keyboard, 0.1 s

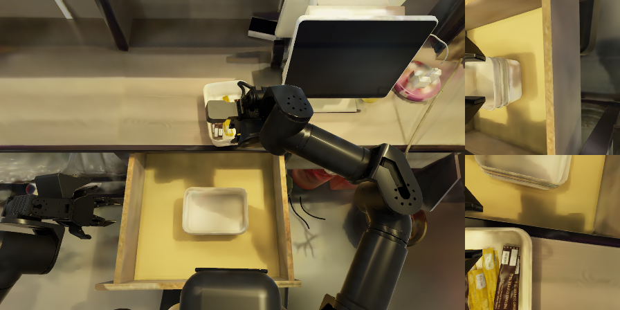R 25 753 366, -32 94 6, -14 -11 98, 40. L -315 774 131, 45 89 10, 0 -11 99, 39. Camera 867, 2 93 37, 100 -2 0

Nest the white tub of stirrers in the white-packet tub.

R> f6
